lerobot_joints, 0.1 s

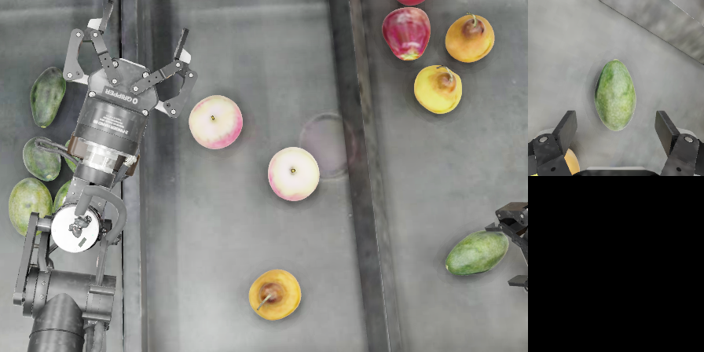R joints 34 -33 20 53 -17 23 -30, 346 -280 88, 18 36 -92, 85 42 33, 82. L joints -22 -2 -85 -55 -2 -31 11, 566 201 395, 92 -31 24, 25 93 27, 87. Camera 110 63 1274, 28 0 -96, 1 -100 0
{"right_j1.pos": 33.6, "right_j2.pos": -32.9, "right_j3.pos": 20.3, "right_j4.pos": 53.5, "right_j5.pos": -16.9, "right_j6.pos": 23.3, "right_j7.pos": -30.3, "right_grip.pos": 94, "left_j1.pos": -22.4, "left_j2.pos": -2.1, "left_j3.pos": -84.7, "left_j4.pos": -54.9, "left_j5.pos": -2.0, "left_j6.pos": -31.0, "left_j7.pos": 10.7, "left_grip.pos": 100}

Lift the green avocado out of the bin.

{"right_j1.pos": 33.7, "right_j2.pos": -32.3, "right_j3.pos": 20.1, "right_j4.pos": 52.9, "right_j5.pos": -17.0, "right_j6.pos": 23.5, "right_j7.pos": -30.1, "right_grip.pos": 94, "left_j1.pos": -22.4, "left_j2.pos": -2.1, "left_j3.pos": -84.7, "left_j4.pos": -54.9, "left_j5.pos": -2.0, "left_j6.pos": -31.0, "left_j7.pos": 10.7, "left_grip.pos": 100}
